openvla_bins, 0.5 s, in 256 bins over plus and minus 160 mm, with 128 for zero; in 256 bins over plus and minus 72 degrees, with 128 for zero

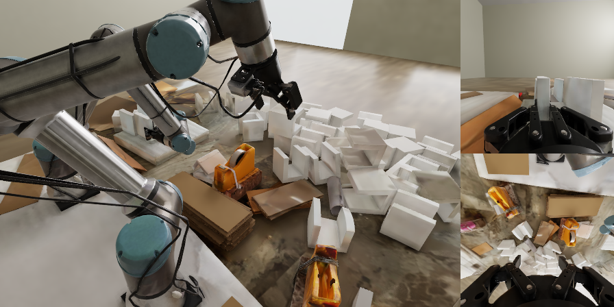R 113 -103 664, 34 56 76, -73 -35 59, 87. L -418 -126 1366, -75 -32 58, 66 -41 63, 21. Camera 754, 0 -84 -54

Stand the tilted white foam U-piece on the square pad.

128 128 128 128 128 128 254 128 128 128 128 128 128 0
